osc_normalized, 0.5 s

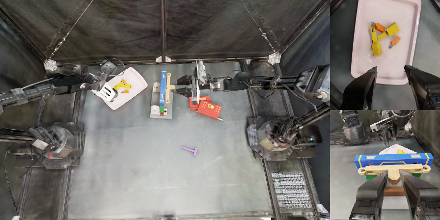R 196 -32 161, 10 96 -26, 99 -11 -2, 19. L 227 247 72, 28 -28 -92, -66 -75 3, 49. Camera -171 24 869, 35 -2 -94, -4 -100 1

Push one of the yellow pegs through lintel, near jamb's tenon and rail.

[0.001, 0.044, 0.007, -0.009, 0.012, -0.018, 1.00, 0.000, 0.000, 0.000, 0.000, 0.000, 0.000, -0.61]
